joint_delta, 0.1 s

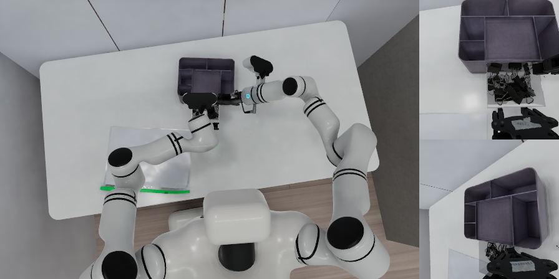R joints 51 100 -117 -44 95 55 13, 438 -42 95, 18 62 -77, -11 -76 -64, 0. L joints -68 -115 -42 -64 -45 71 115, 369 11 52, 24 -3 -97, -13 -99 0, 42. Camera 119 28 1183, 17 -2 -98, -13 -99 0

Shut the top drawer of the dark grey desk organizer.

R516499478482472492553500 L500500500500500500500502
